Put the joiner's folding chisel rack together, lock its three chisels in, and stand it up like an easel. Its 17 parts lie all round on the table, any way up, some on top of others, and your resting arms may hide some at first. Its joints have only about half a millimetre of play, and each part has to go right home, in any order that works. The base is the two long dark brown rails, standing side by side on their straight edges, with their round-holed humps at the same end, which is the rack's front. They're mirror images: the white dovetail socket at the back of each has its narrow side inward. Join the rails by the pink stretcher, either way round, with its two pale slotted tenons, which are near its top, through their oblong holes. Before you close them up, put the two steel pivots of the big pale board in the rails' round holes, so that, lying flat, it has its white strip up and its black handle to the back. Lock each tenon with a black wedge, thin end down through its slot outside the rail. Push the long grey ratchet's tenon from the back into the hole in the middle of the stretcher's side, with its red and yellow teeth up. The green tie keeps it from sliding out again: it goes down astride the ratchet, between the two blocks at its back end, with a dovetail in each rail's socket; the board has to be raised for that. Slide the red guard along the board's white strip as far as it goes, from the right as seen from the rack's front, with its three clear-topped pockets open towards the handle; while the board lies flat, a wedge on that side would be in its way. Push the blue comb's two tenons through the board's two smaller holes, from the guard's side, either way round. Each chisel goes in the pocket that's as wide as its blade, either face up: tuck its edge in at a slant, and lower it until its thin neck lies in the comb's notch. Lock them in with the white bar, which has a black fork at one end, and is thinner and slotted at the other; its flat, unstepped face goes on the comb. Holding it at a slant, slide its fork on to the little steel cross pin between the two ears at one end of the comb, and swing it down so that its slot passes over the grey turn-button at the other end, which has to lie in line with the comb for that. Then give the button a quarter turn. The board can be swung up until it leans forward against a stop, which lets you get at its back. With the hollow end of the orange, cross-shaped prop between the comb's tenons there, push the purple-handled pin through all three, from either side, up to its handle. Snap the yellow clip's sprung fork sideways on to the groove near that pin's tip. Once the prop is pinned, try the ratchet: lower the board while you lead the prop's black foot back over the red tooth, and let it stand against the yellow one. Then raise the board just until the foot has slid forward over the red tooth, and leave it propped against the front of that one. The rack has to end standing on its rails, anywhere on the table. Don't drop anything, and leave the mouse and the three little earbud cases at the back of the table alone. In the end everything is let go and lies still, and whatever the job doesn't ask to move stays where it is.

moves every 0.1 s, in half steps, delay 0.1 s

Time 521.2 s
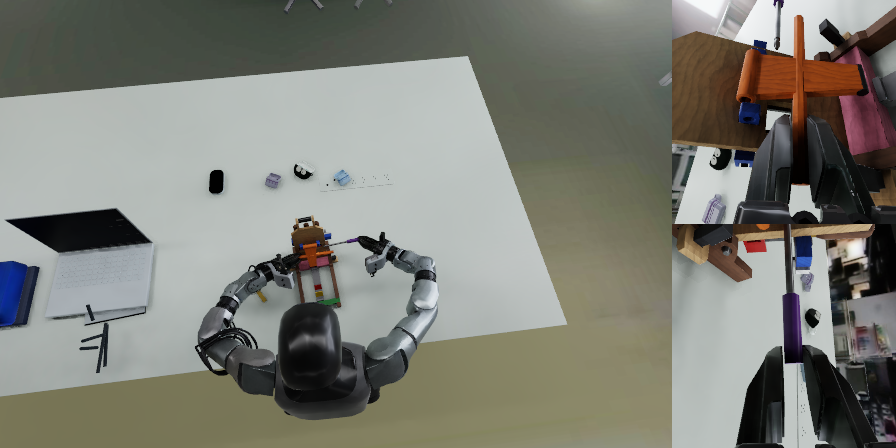C568 R512751332420532551494411545011e549713274 L467753319578530554510580441009e416720257

R494474514507502504490
R492472515507502507490
R492472515507502507490
R495472515507502507490
R492470515507502507490
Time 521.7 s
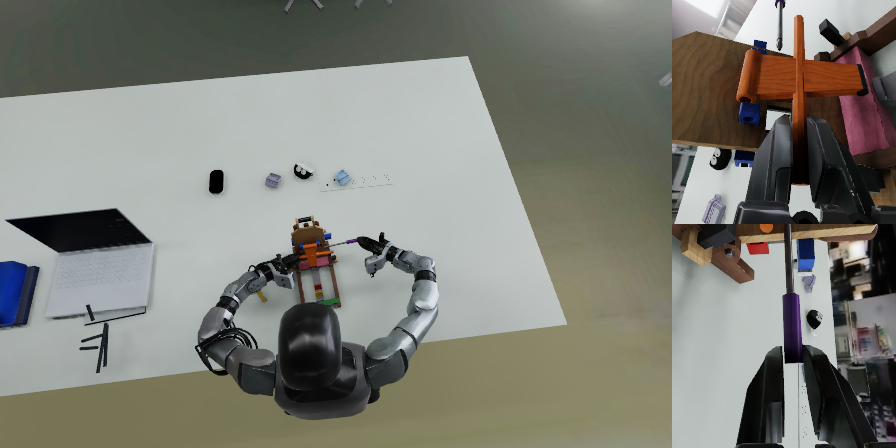C568 R512751332420532551493411546011e550713274 L467753319578530554510580441009e416720257

R492470515507502507490
R492470515507502507490
R495474515507502507490
R495474515507502507490
R495474515507502507490
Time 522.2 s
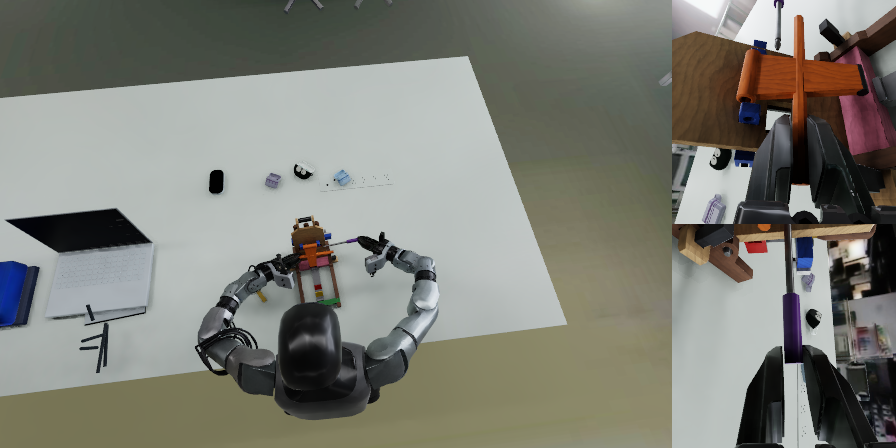C568 R512751332420532551494411546011e550713274 L467753319578530554510580441009e416720257

R494472514507502504490
R491472514507500504490
R488472514507500507490
R492474515505502509490
R492472515507502507490
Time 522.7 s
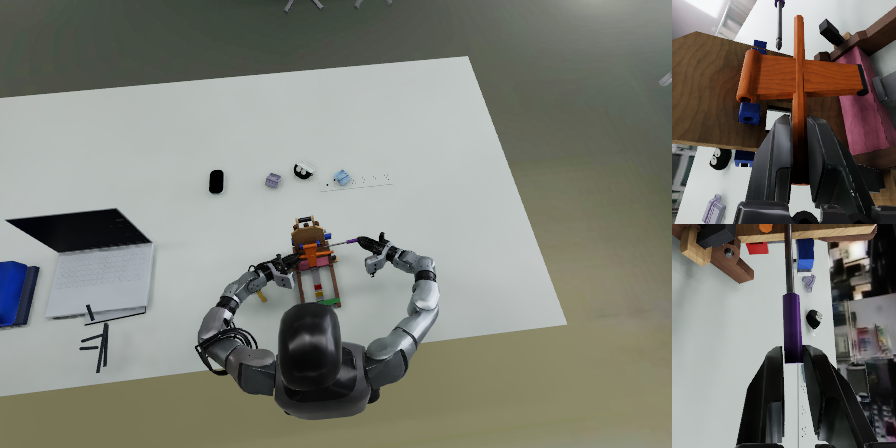C568 R512751332420532550493411546011e550713274 L467753319578530554510580441009e416720257

R492472515507502507490
R492472515507502507490
R492472515507502507490
R492472515507502507490
R492466518508502509490 L501502501499498499492
R492462521511502509490 L503506503
